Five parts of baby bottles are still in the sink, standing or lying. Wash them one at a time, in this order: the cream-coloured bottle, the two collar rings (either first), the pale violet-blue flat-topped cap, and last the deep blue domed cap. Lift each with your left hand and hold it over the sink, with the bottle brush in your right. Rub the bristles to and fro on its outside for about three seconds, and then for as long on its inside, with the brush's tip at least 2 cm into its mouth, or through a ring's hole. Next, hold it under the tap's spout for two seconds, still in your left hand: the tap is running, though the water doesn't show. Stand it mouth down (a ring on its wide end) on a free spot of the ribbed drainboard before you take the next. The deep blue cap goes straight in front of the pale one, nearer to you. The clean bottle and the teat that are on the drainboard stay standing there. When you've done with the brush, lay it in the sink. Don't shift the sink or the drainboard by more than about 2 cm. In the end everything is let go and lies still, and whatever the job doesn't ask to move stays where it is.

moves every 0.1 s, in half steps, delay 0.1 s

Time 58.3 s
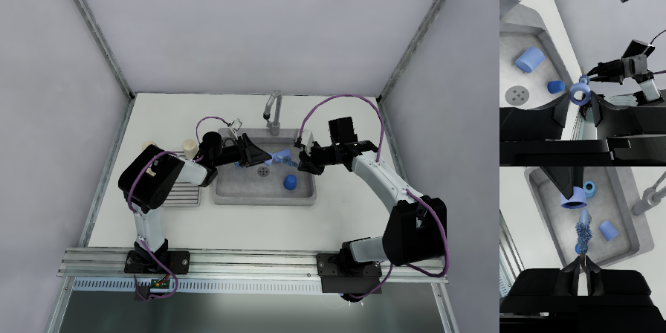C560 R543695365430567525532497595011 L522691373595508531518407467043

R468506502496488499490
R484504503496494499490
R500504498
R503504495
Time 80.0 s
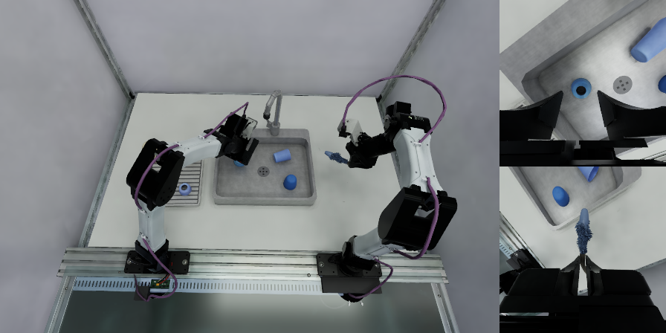C560 R585686365452584525548501588011 L496720394528581551586502449074

L503524504
L502512502
L500506500
L500506500
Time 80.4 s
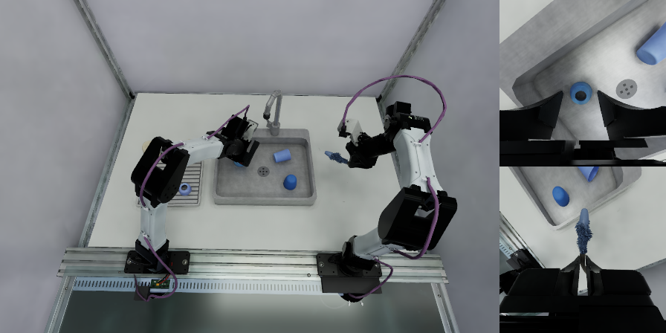C560 R585686365452584525548501588011 L497723394528581551586502449074

L498506498
L498506498
L498506498
hold
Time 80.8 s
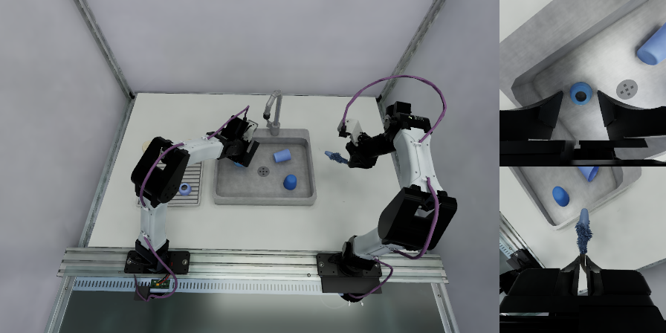C560 R585686365452584525548501588011 L497724394528581551586502449074

hold
hold
hold
hold
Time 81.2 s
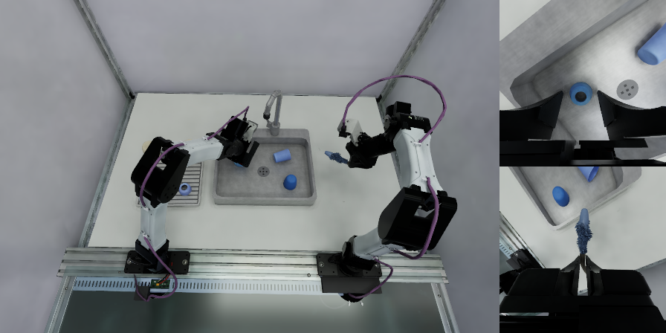C560 R585686365452584525548501588011 L497724394529581551586502449074

hold
L500500498500500502460
L500500498500500502460
L500500498500500502460
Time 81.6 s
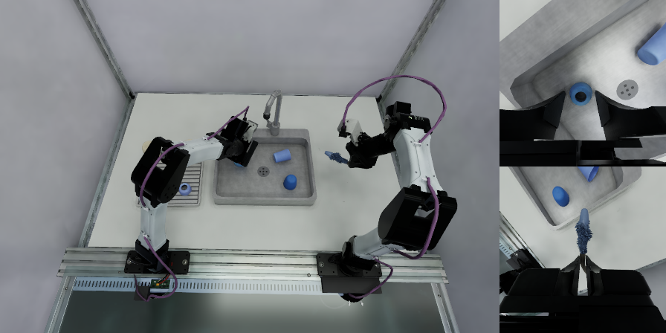C560 R585686365452584525548501588011 L497724394529581551586502449047

L500500498500500502460
L500500498498500500460
L500500498498500500460
L509478494497498494490
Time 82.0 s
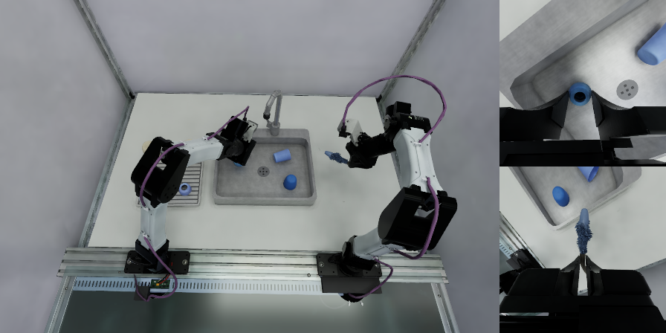C560 R585686365452584525548501588011 L497724394529581551586502449047

L517456493494498489490
L526428495492490467490
L536398498493484446490
L534376498492476422490
L526368497492472408490
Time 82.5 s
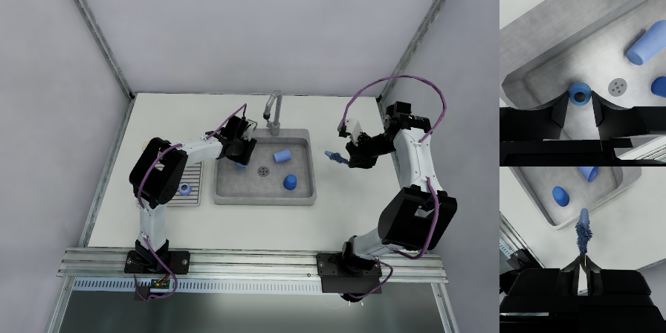C560 R585686365452584525548501588011 L501718392538579548588486454047

R478502524509502505490 L513380494486470399490
R458504550518506509490 L517390491482472396490
R415512562524502518490 L531390482479480392490
R382516566525496524490 L544382476479486390490
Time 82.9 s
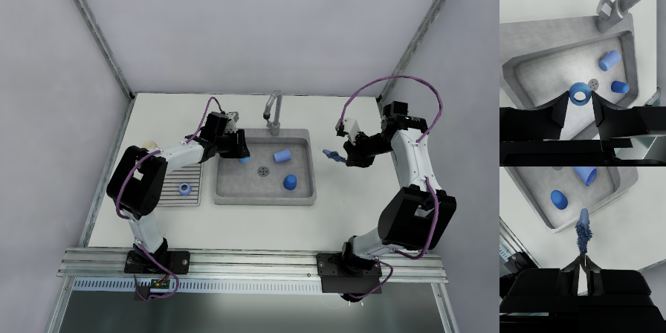C560 R581689368450582528548499588011 L500708388560563550580446473047

R360520557521492529490 L563378465477496394490
R353520552520490533490 L577378454478504398490
R363522540513492530490 L590392447479514414490
R374526532506494525490 L599406442481520426490
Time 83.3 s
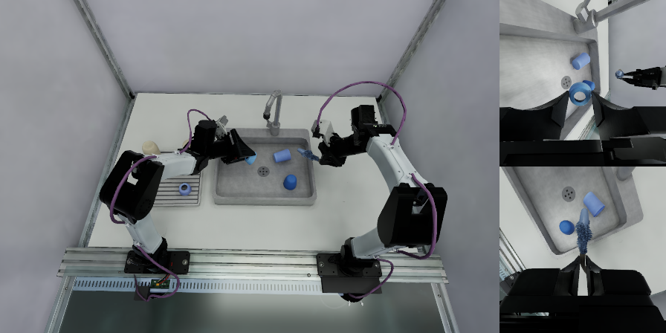C560 R559695372438574527540500592011 L508700382579540546550414489047

R400514530503496518490 L593428449486522446490
R421504526502496514490 L576456456487520462490
R455492522504500509490 L541476477490512477490
R477486518505502507490 L519480491496506487490
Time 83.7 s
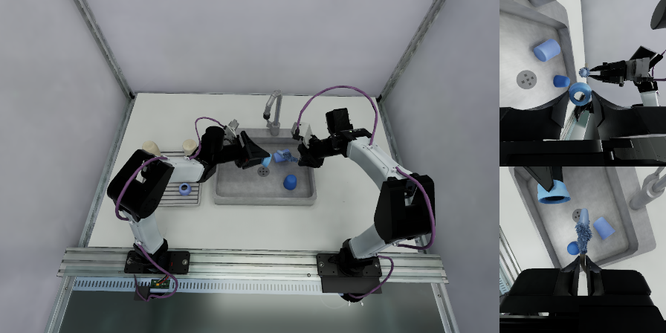C560 R546699374433571522535504594011 L520693375589526537531405492047

R491484518507504505490 L508480499500504490490
R495484517507504505490 L504484499503504493490
R495486515507504503490 L504486499505504493490
R494486513505502503490 L504488499505504495490
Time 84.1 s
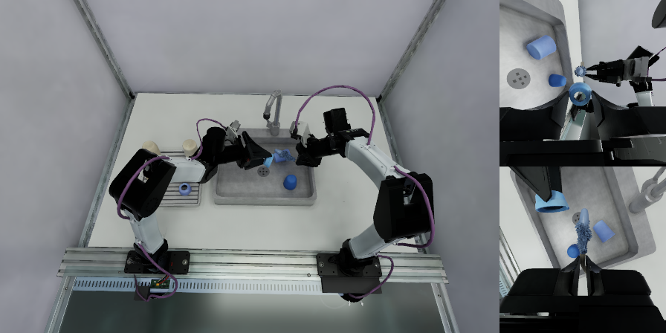C560 R545699375433570523536504593011 L521692374590524536528404494047

R496488511 L502490500503504495490
R497490509 L502494500
R497490507
R497490507
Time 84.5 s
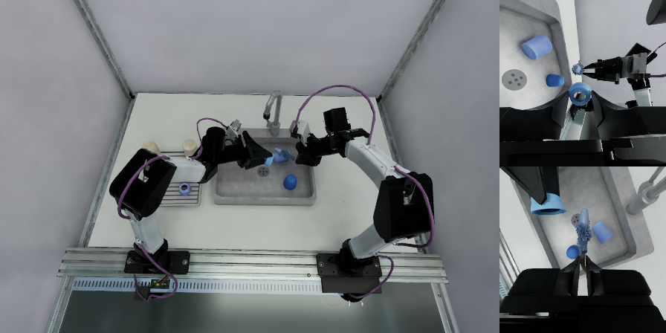C560 R545698376432569524537503593011 L522691374591522534526404492047

R499492504
R499492504
hold
hold
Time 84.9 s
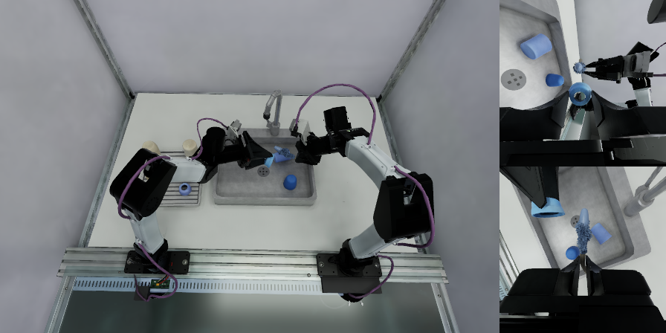C560 R544697376432569525537502593011 L522691374592522534526404492047

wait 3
R476496492502492500490
R451488484504484501490
R439484486506480501490
R440484494506482501490
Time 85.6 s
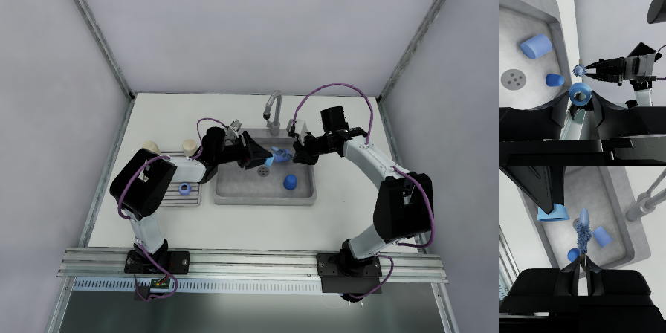C560 R539696375430568522531501595011 L522691374592522534526404492047

R449486509504486501490
R443490512502486502490 L499500504
R464500504500490500490 L499502504
R491508495498498500490 L499502504
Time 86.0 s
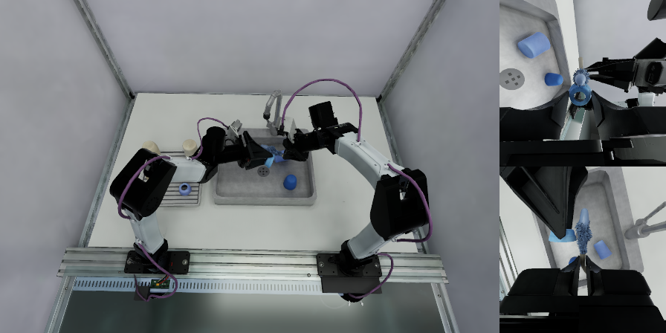C560 R532693377428567520525497597011 L522691373592522532525404492047

R529518483494506499490 L499500504
R550524475491512497490 L499500504
R548524471491512497490 L499500504
R536518473491508497490
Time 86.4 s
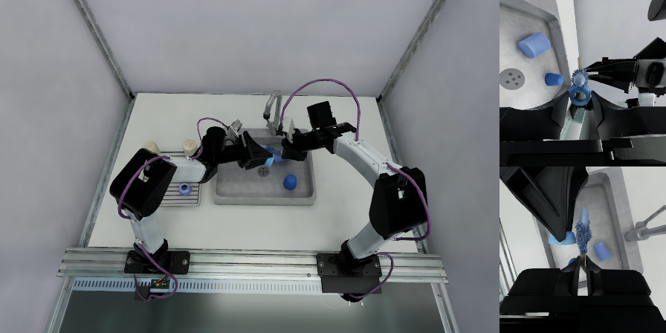C560 R534694376429567521527498596011 L522691373592522533526404492047

R498504486496498499490
R469498497498492500490
R463496498498490500490
R462496501498490500490
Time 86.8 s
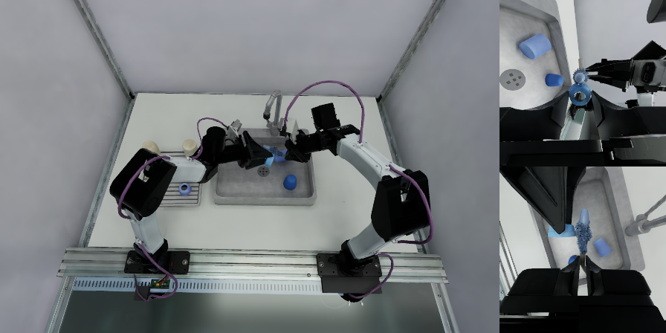C560 R533693377428566521526497597011 L522691374592522534526404492047

R494510489494498499490
R529520481491506497490
R546526474489512496490
R555530464487512496490
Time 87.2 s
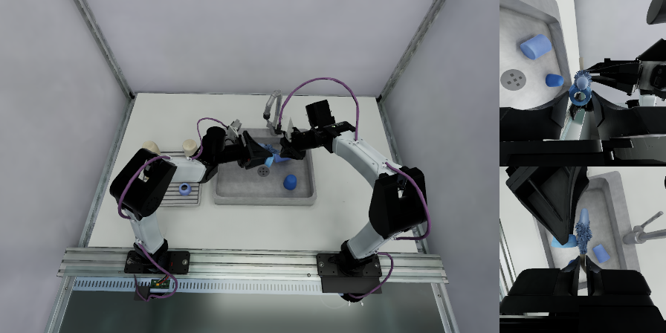C560 R531693378428566520524496597011 L522691374592522534526404492047

R532520472491506497490
R503510483494500499490
R473502495498492498490
R456498502498488500490
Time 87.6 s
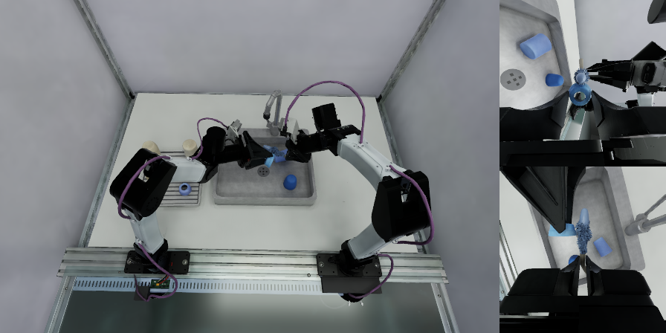C560 R535694376429567522527498596011 L522691374592522533526404492047

R467500500498492498490
R491510494496498499490
R531520480491508497490
R554526470489514496490
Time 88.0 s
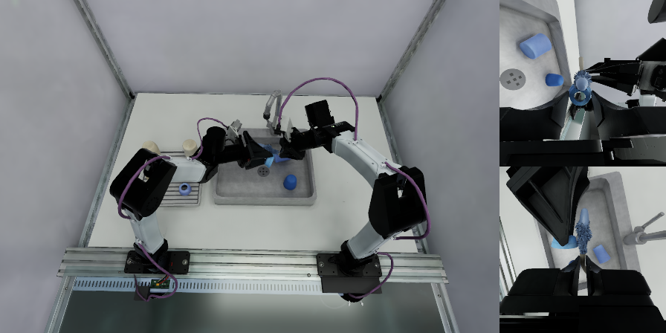C560 R530692377427566520523496597011 L522691373592522533526404492047

R551526469489512496490
R539520471489508498490
R500508486494498499490
R471504497496492499490
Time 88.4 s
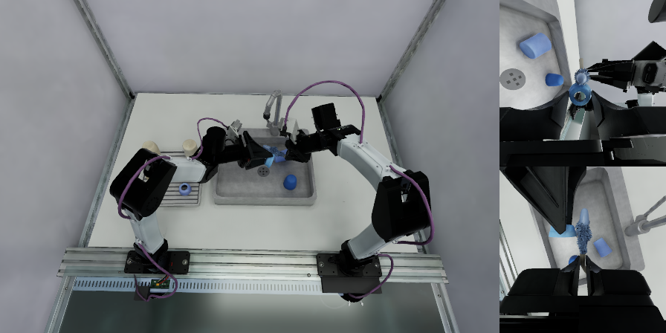C560 R535694376429566522527498596011 L522691373592522533526404492047

R465502498498490498490
R464500500498490498490
R498512488496498499490
R529520483491508497490
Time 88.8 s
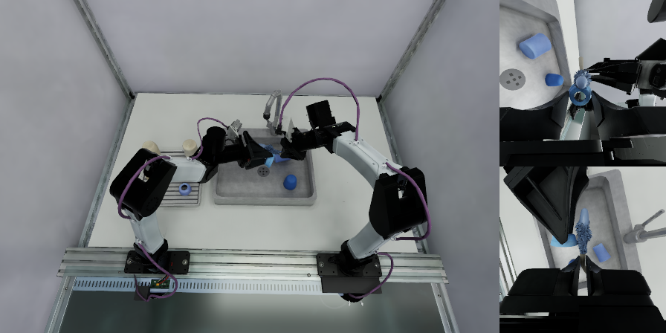C560 R530692377427566520523496597011 L522691373592522533526404492047

R546526476489512498490
R555528466489514496490
R566528462489518496490
R573526463489520498490
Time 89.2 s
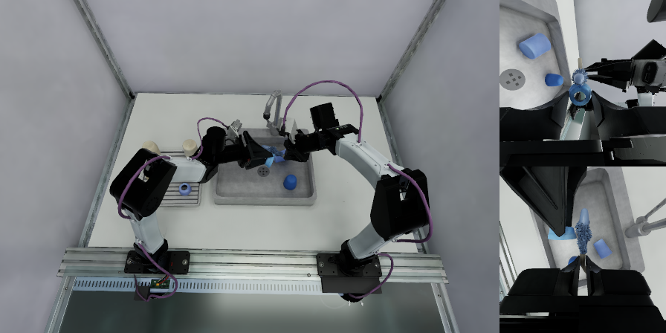C560 R536695376429567522528498596011 L522691373592522533526404492047

R576526456489520498490
R573528451489520498490
R545524435491512497490
R523520423494502499490
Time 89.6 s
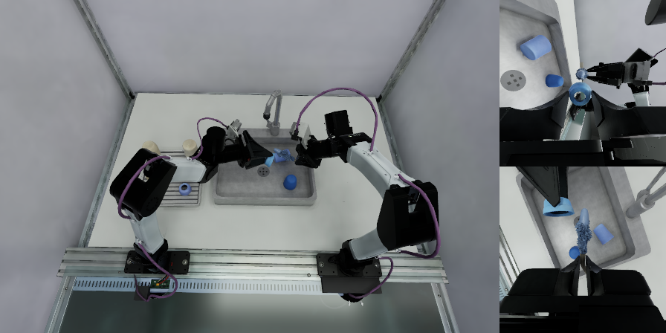C560 R546697371432568527537500593011 L522691374591522534526404492047

R496514432496494499490
R478510445496488499490
R461508472496484499490
R452508490494484499490
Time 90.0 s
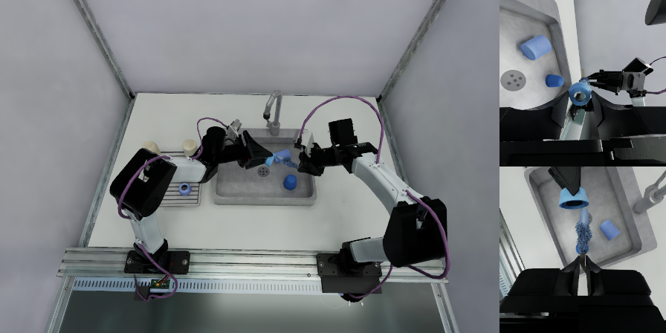C560 R543696365430567526533498594011 L522691374591522534526404492047

R469508497494490499490
R485504505496496499490
R498504498
R501504496
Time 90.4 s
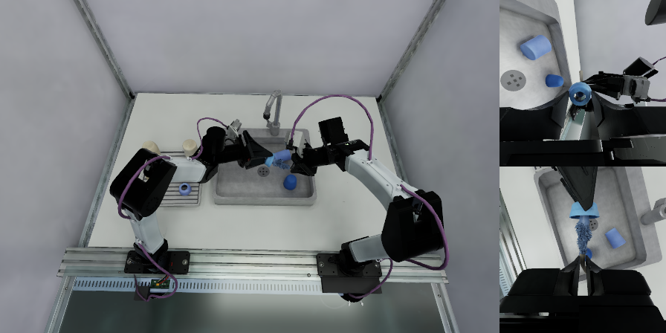C560 R539696365429567521528500596011 L522691374591522534526404492047

R502504498
R502504498
R502504498
R502504498
R502504498
R502504498
R502504498
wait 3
R502498502
R503494504502500500490
R499492506
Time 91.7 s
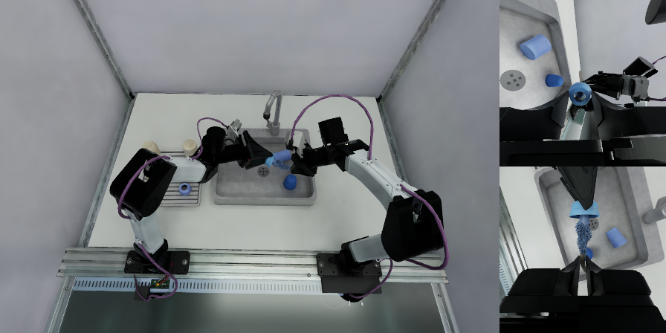C560 R539696364429568521529501596011 L522691374592522534526404492047

R495492507
R490492510504496499490
R486492511
R480494512502494500490
